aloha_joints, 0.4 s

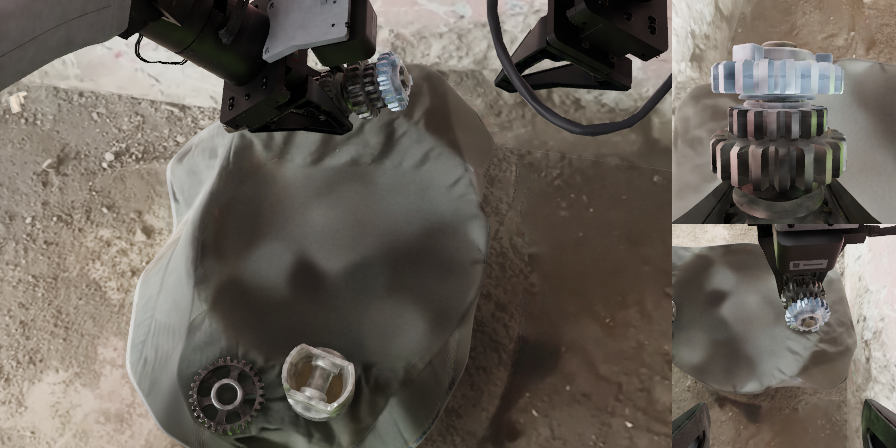R joints 17 111 113 -79 -30 -65, 366 -109 225, 4 54 -84, 100 -7 0, 73. L joints -24 125 95 -40 41 56, 395 10 80, -4 -71 -71, -100 -1 6, 39. Camera 25 -15 702, 39 3 -92, 4 -100 -2
[-0.425, 2.185, 1.657, -0.692, 0.723, 0.981, 0.39, 0.293, 1.943, 1.979, -1.378, -0.527, -1.140, 0.75]

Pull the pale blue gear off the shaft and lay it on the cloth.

[-0.352, 2.146, 1.422, -0.263, 1.118, 0.902, 0.00, 0.409, 2.069, 2.058, -1.282, -0.497, -0.999, 0.74]
